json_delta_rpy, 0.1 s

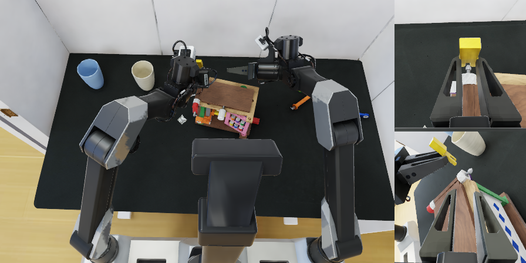R 508 -58 200, 22 93 -31, 57 -38 -73, 21. L 511 47 200, 81 -30 -50, -21 -95 22, 18. Camera -30 40 968, 39 1 -92, 1 -100 -1

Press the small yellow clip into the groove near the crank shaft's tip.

{"right": {"grip": 0.23}, "left": {"position": {"x": -0.4, "y": -0.8, "z": -2.7}, "rotation": {"roll": 0.2, "pitch": 0.2, "yaw": -0.1}, "grip": 0.00}}
